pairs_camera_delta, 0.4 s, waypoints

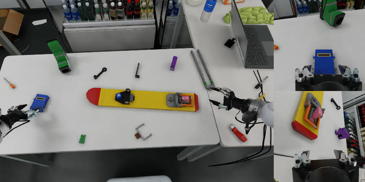R 377 17 933, -53 -29 80, -10 -91 -40, 67. L -518 77 913, 13 -29 95, 98 15 -8, 74. Camera 896, 0 -47 -88

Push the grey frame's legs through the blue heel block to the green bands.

R: position x=+11 y=+1 z=+3 rotation rx=-9.3 ry=-2.9 rz=+23.7 grip=+1 | L: position x=-3 y=+3 z=+2 rotation rx=-0.4 ry=-0.3 rz=-0.1 grip=+1
